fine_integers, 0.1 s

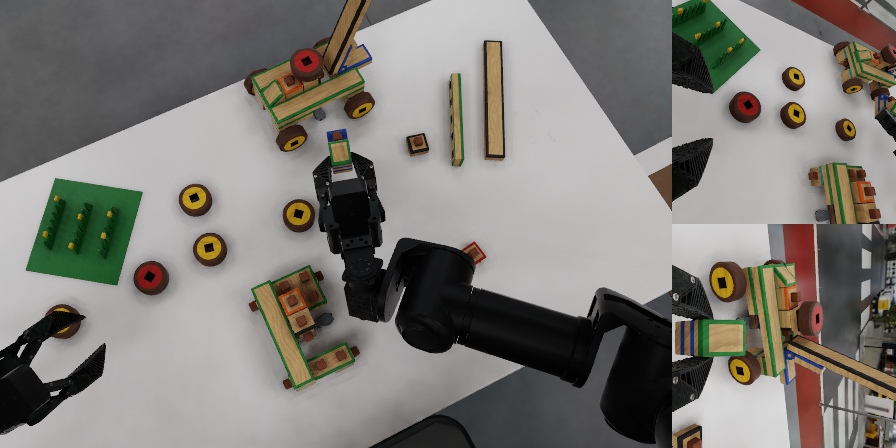R 587 -191 70, 86 -29 -42, -28 -96 7, 31. L 486 238 113, 39 -61 -69, -91 -17 -37, 44. Camera 221 -8 1004, 28 -13 -95, -43 -90 0
58660,-19134,6991,24607,-3040,15594,3109,48587,23826,11274,19689,-19034,11397,4407

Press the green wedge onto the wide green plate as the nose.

58187,-15567,10925,23325,1188,17015,0,48671,21453,12231,20925,-14665,11929,4534
